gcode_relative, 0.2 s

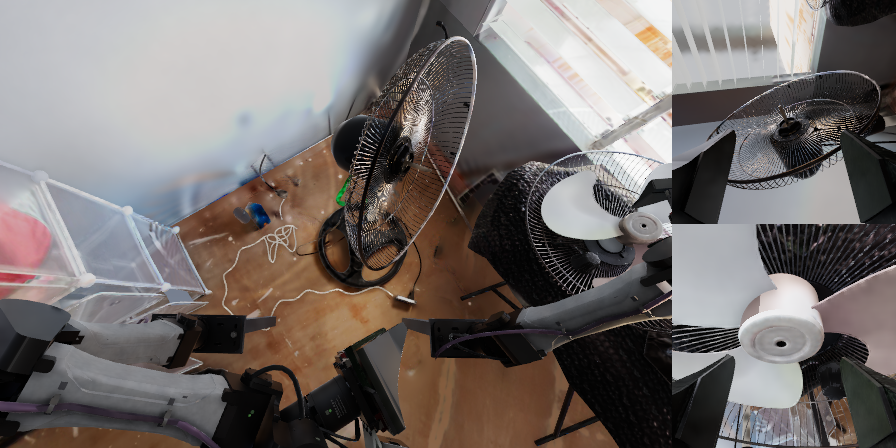R 239 -653 97, -13 -21 -97, -99 1 13, 87. L 18 -82 241, 47 -86 -18, -12 14 -98, 87. Camera 57 -9 726, 27 2 -96, 2 -100 -2

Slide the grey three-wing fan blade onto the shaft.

T1 G91 G1 X-0.6 Y-2.0 Z-6.9 A-0.2 B-0.1 C-0.1 S87.0
